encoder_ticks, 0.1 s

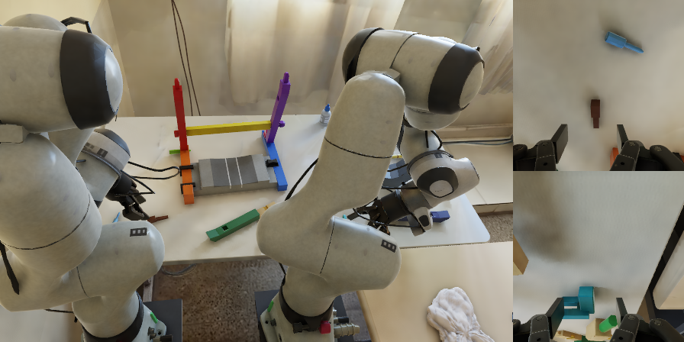R joints -24 26 -33 -137 41 113 3, 245 -425 24, 5 67 -74, -100 7 -1, 60. L joints 12 -8 -10 -167 -59 151 -47, 319 183 70, 9 -37 -93, 97 24 0, 58. Camera -317 -1 922, 66 -13 -74, -12 -99 7
1772,2346,1674,487,2515,3330,2082,60,2183,1956,1936,143,1380,3772,1512,58

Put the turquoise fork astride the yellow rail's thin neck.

1770,2366,1676,500,2527,3326,2070,59,2183,1956,1936,143,1380,3772,1512,58
